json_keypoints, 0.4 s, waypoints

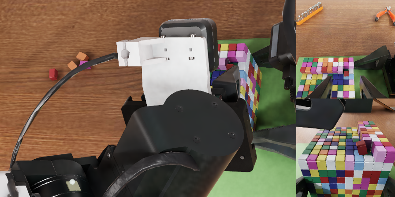R 326 10 28, -2 99 -14, 100 2 0, 81. L 313 26 102, 86 1 -51, 1 -100 0, 32. Camera 25 -203 698, 37 41 -83, 18 -91 -37
{"right": {"points": [329.1, -108.9, 44.2, 276.0, 8.8, 28.0, 376.5, 11.1, 27.9]}, "left": {"points": [209.5, 24.9, 162.8, 313.2, -0.2, 102.1, 312.9, 51.4, 102.1]}}

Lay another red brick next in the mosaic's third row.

{"right": {"points": [329.1, -108.9, 44.2, 277.0, 8.8, 28.1, 375.4, 11.1, 27.8]}, "left": {"points": [208.2, 24.5, 158.2, 315.7, -0.3, 104.3, 315.1, 51.2, 104.1]}}
